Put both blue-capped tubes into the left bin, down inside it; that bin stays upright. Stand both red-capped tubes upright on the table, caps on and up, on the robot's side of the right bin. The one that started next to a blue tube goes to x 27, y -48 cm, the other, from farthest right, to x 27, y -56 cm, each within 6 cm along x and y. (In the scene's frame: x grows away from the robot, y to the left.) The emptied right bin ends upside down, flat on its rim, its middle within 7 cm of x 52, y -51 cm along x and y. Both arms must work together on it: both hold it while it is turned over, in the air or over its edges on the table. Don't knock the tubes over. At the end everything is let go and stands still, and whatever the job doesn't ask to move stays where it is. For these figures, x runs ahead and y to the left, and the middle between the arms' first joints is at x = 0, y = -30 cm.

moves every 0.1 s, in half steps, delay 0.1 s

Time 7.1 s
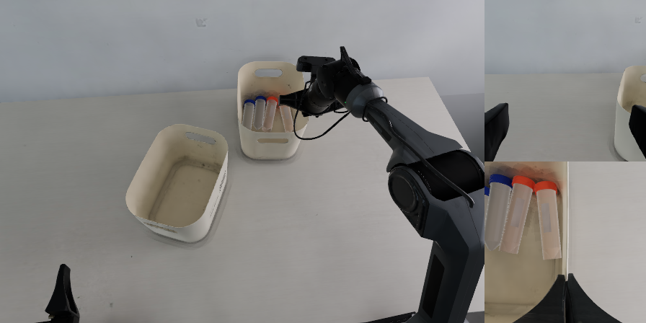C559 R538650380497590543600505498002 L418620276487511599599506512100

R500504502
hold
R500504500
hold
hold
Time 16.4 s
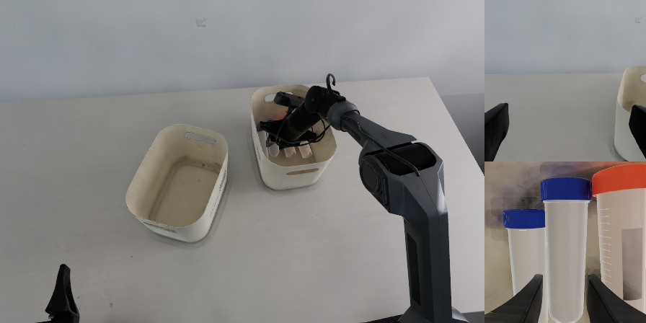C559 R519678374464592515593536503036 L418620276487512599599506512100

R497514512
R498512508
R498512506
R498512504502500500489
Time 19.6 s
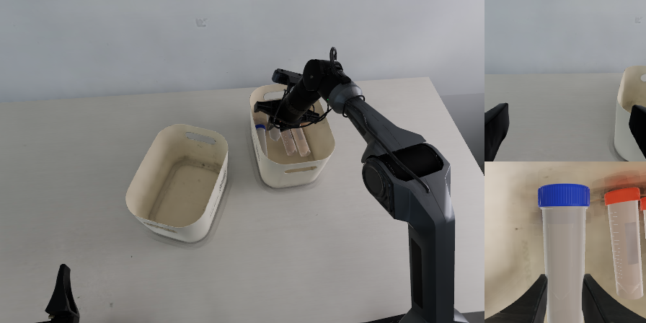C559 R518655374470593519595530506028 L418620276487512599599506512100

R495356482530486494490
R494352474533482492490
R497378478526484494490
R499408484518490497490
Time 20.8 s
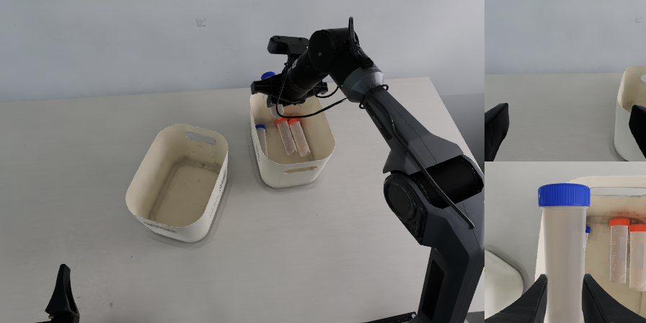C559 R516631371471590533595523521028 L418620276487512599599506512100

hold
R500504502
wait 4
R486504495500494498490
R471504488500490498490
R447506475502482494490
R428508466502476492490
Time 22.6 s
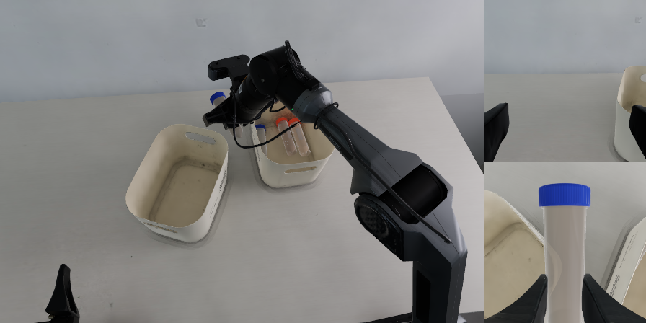C559 R488634356469591529585513552028 L418620276487512599599506512100

R423510455510472493490
R423508455510474493490
R425510453510474493490
R425512455510474493490
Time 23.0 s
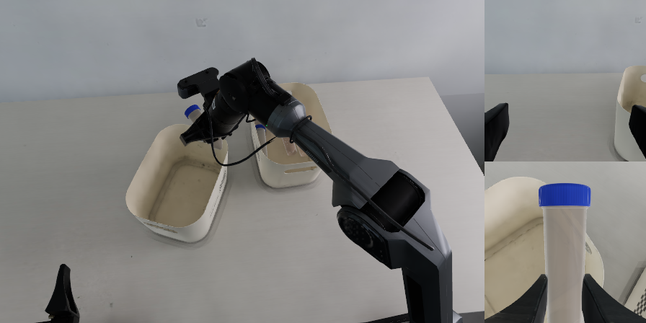C559 R476635349468591528577507564028 L418620276487512599599506512100

R442536462507474488490
R458560469503474482490
R475580478501476480490
R485588485499480478490
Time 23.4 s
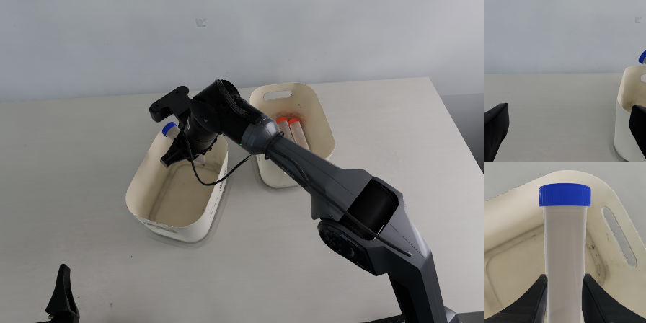C559 R468643343471592525567501574028 L418620276487512599599506512100

R491588489497484480490
R491590491497486480490
R492590492497490484490
R492588494499492488490
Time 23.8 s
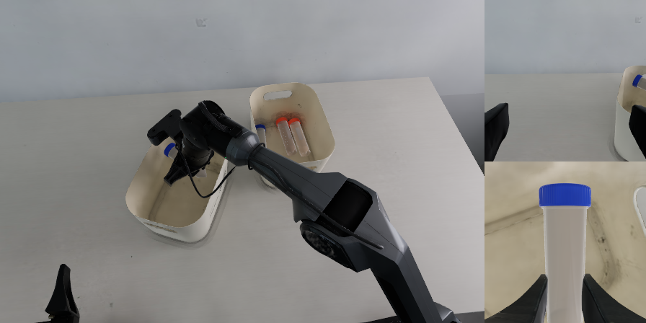C559 R468657342480596521562496579028 L418620276487512599599506512100

R492580496500494492490
R494574496500494494490
R494564496500496496490
R496542496
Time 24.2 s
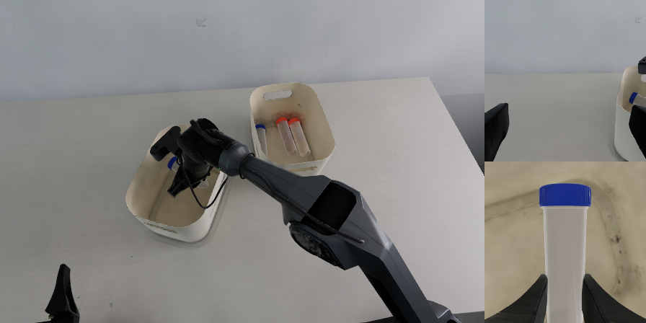C559 R467669342483597520560494580028 L418620276487512599599506512100

R496534496
R496530496
R494532494500496498490
R496532494
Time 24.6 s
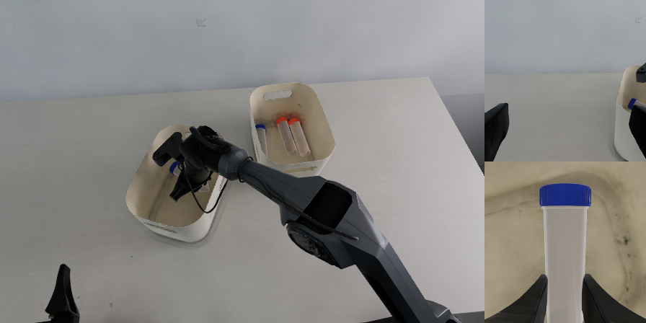C559 R467673342483596520560494580028 L418620276487512599599506512100

R496530494
R496526494
R496526494
R496526494
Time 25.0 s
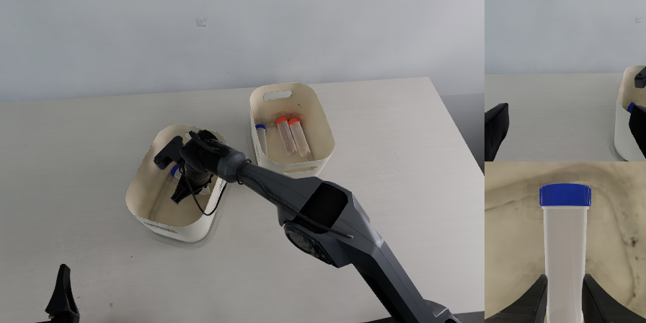C559 R467676342483597520560494580028 L418620276487512599599506512100

R498520494
R498514494
R498510494500498496518
R496508494500498498518
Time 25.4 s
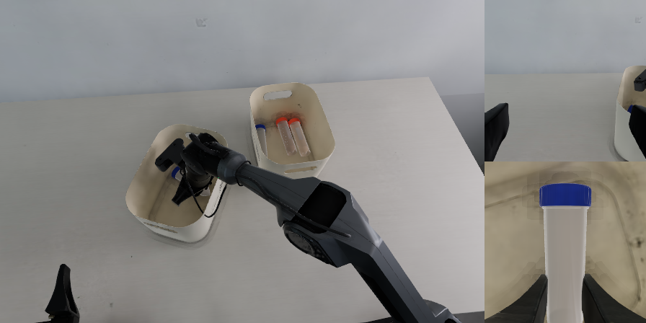C559 R468678342484597520559494580029 L418620276487512599599506512100

R496508494500498498515
R498506494
R498504496
R498504496
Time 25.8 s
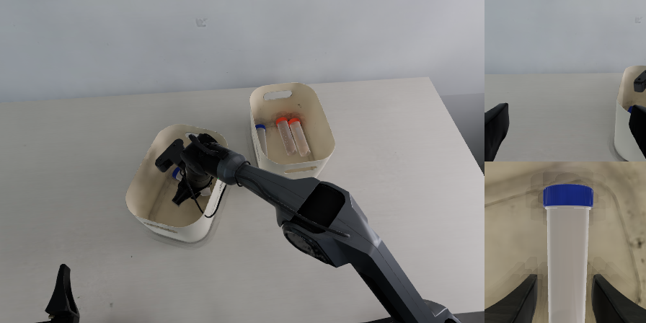C559 R467679342484597520559493580044 L418620276487512599599506512100

R500504498
hold
hold
hold
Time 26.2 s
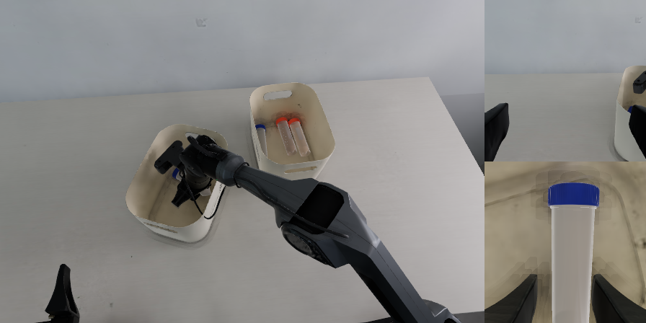C559 R467679341484597520559493581044 L418620276487512599599506512100

hold
R500476498
R500454498
R500414500502502502500
R500378500504504506500
R502358500503510516500
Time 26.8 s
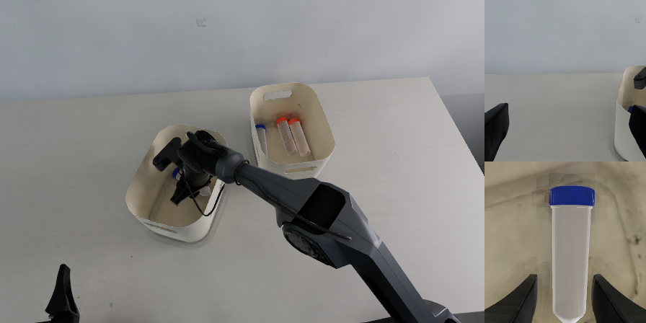C559 R467671341485597520559493581044 L418620276487512599599506512100

R504354500503516522500
R506374498498528526500
R510396501494538528500
R512412503492544530500
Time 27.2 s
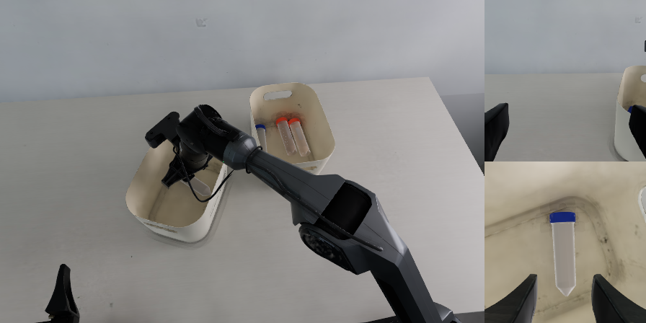C559 R467650342476594524568498573044 L418620276487512599599506512100

R512424503490546529500
R514432503488546527500
R514434507488546527500
R521448513486546525500
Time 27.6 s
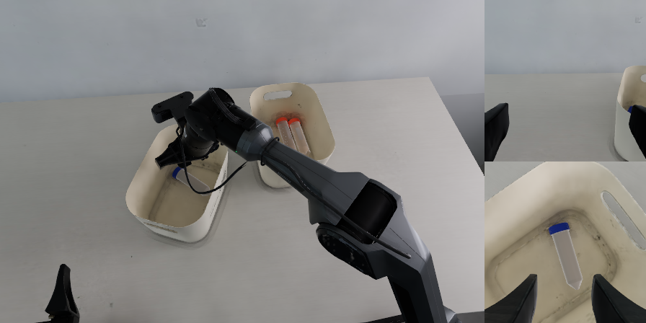C559 R468639342470591528583511554044 L418620276487512599599506512100

R531462522483546521500
R540478526481548519493
R546488531479548517493
R546490531479548519491
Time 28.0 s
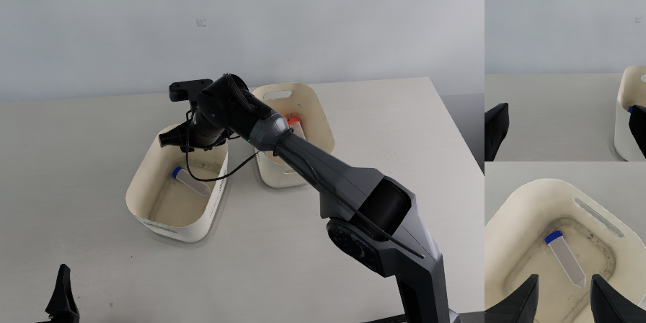C559 R473636347469591528593522530038 L418620276487512599599506512100

R548492529479546519495
R548496527479546517493
R548494527481546517495
R546494527481546517493
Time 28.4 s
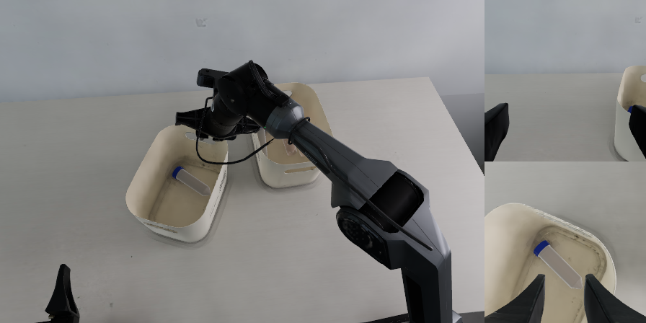C559 R481636352469591527595531503030 L418620276487512599599506512100

R546494527481546519495
R546494527481546519493
R548496527481546519495
R548494527481548519493
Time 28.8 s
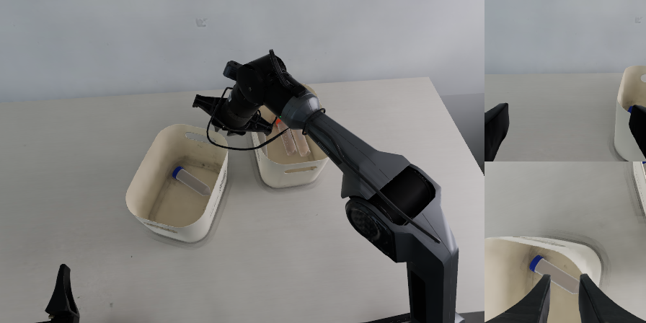C559 R488636356469591527590537476022 L418620276487512599599506512100

R548494527481548519495
R547494525481548519493
R547496523481546519495
R549498521481546519494
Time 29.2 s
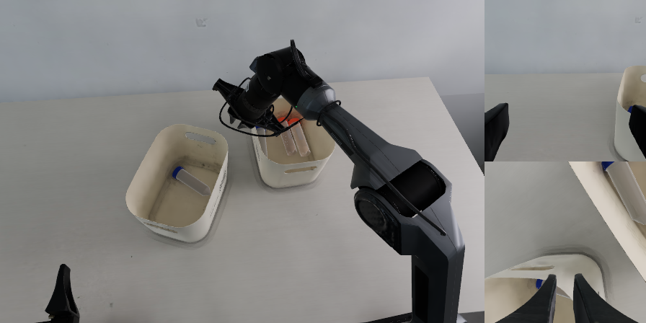C559 R496637361469591527576541450014 L418620276487512599599506512100

R549498521481546519500
R551496521481546519500
R549496521483546519500
R547500521481546519500
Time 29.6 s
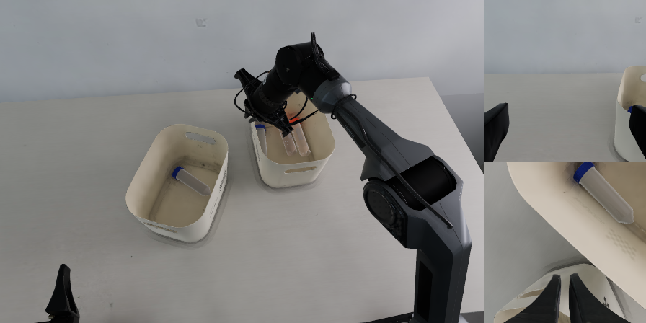C559 R504637366468591526558540429009 L418620276487512599599506512100

R545504521481546519500
R533524524477542523491
R521546525472538524491
R509562525470532524500
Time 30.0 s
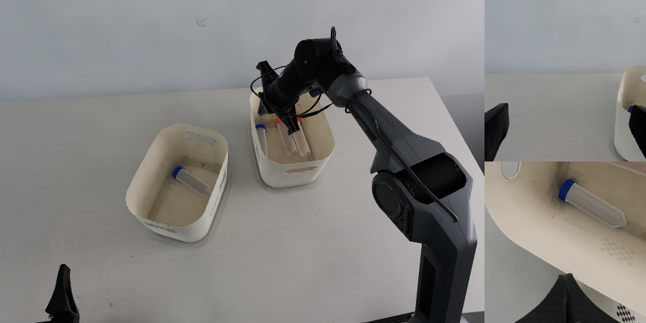C559 R510640369465591524535536414000 L418620276487512599599506512100

R501562524473526522500
R495548522479520521500
R495524516487512515500
R495516512491508513500
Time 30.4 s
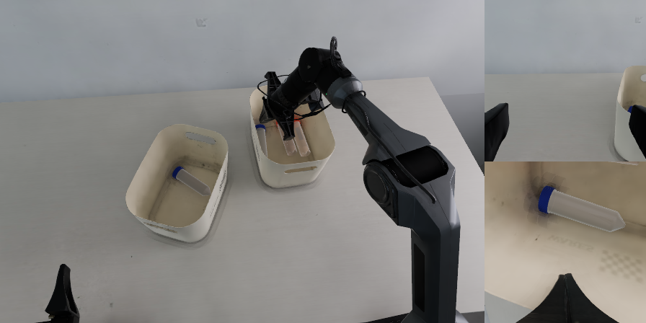C559 R510651372460590516522527406000 L418620276487512599599506512100

R495514510491508511500
R498516508491508509500
R498516508491506509500
R498514508491506509500
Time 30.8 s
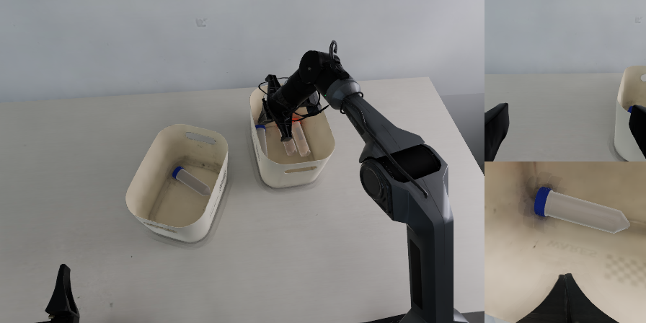C559 R509654373457589514518524405000 L418620276487512599599506512100

R498512508493506510500
R500512506492506508500
R500512504492506508500
R500506504494504506500
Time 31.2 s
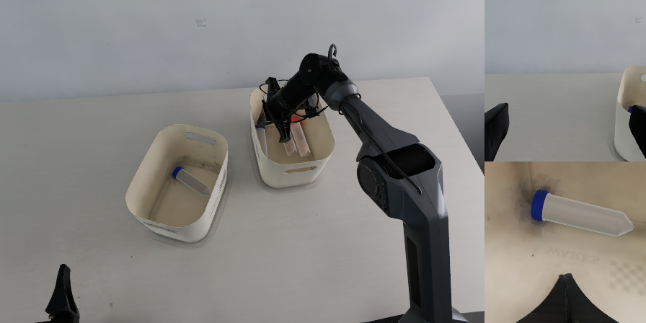C559 R509657375455589513516522404000 L418620276487512599599506512100

R500500502496504506500
R500496502
R500494500
R500494500
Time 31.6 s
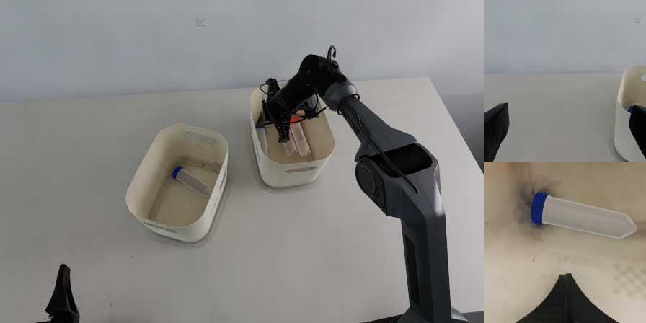C559 R509657375455588513515521403000 L418620276487512599599506512100

R502494500
R502496500
hold
hold
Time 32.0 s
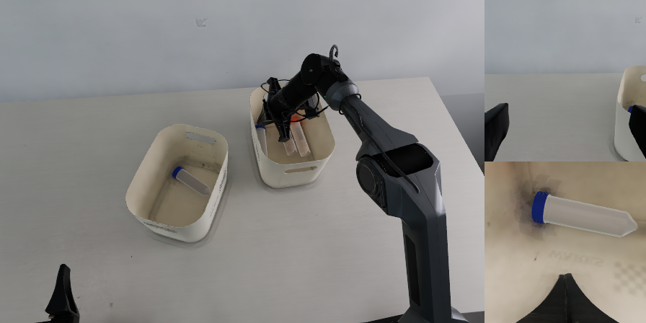C559 R509657375453588513513521403000 L418620276487512599599506512100

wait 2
R500516498498498500500
R500532498496498502500
R496558498492496502500
R494580496490494503500
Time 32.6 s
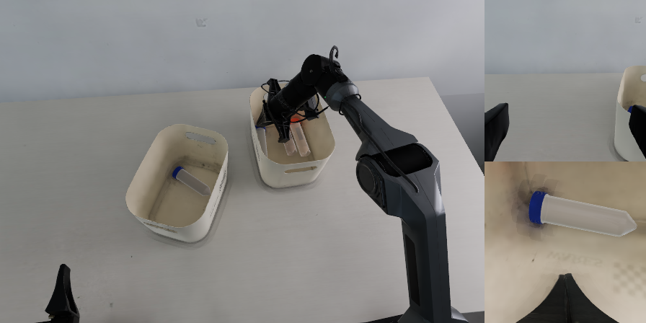C559 R509660375452587510513519403000 L418620276487512599599506512100

R486586497492494502500
R480580501496496502500
R480562505
R478546505
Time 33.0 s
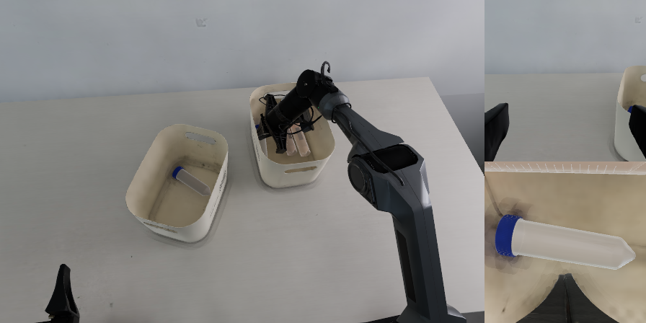C559 R508673374451587504515513402000 L418620276487512599599506512100

R484528503
R488520501
R492518502
R494518500
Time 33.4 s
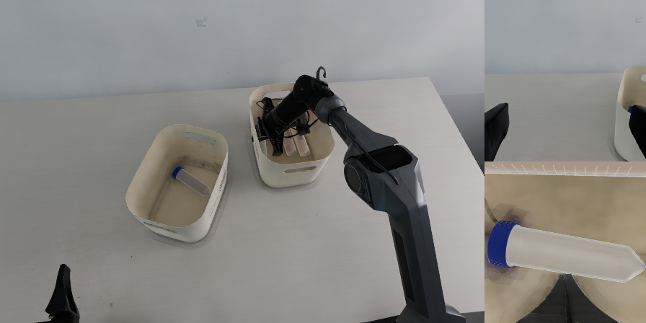C559 R506674374451587505514514402000 L418620276487512599599506512100

R498518500
R502518500502496496500
R506516500502496494500
R510518501500496492500
R514516501501496490500
